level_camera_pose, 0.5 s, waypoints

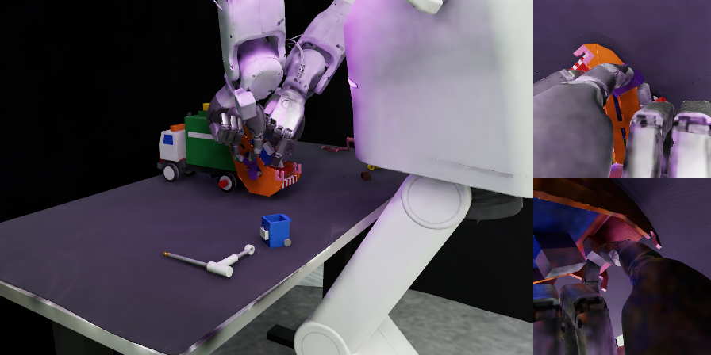R 29 260 1088, -17 98 11, 58 1 81, 7, tips -35 -87 194, -32 -100 192, -18 -75 99, 1 -78 91, 19 -87 80. L -42 235 1019, 20 98 -7, -83 21 52, 12, tips -39 85 193, -39 105 193, -17 75 101, 3 76 93, 21 82 84. Camera 338, 0 26 97, 100 0 0
R507565522483598511558501581007t500500500i500500500m500500500r500500500l500500500 L490559505520598493417521552012t500500500i500500500m500500500r500500500l500500500

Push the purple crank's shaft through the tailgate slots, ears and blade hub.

R507565522483598511558501581000i500501500 L491559506520598493417521552000
